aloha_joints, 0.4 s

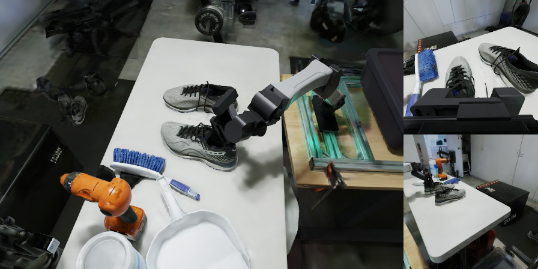R joints 40 137 136 -65 51 61, 473 256 69, 70 -42 -57, -54 -84 -3, 30. Camera 503 759 768, 2 -58 -81, -100 -5 1
[0.695, 2.383, 2.381, -1.129, 0.886, 1.069, 0.40]

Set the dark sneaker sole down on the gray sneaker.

[0.697, 2.370, 2.360, -1.109, 0.890, 1.067, 0.00]
